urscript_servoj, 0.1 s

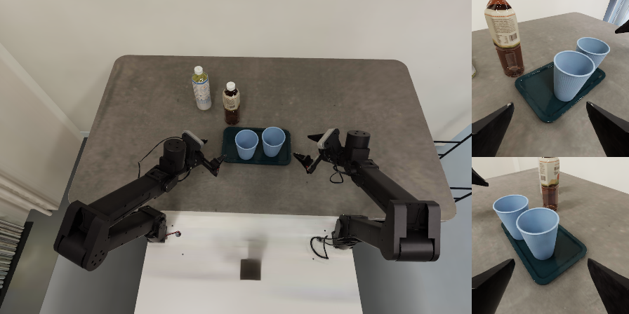R joints 0 66 25 4 -46 -28, 287 -179 125, 54 72 -45, 79 -61 -4, 89. L joints -24 58 17 14 17 5, 265 126 123, 65 -61 -45, -66 -75 7, 89. Camera -188 21 927, 47 3 -88, 4 -100 -2
servoj([0.0076, 1.1481, 0.4308, 0.0719, -0.7967, -0.4879]) # right
rq_move(0) # right
servoj([-0.4229, 1.0098, 0.2999, 0.2501, 0.2935, 0.0818]) # left
rq_move(0) # left

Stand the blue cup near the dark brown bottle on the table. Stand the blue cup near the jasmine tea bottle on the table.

servoj([0.0372, 1.2416, 0.5141, 0.0034, -0.8356, -0.5871]) # right
servoj([-0.4645, 1.1064, 0.3612, 0.2608, 0.3160, 0.1372]) # left
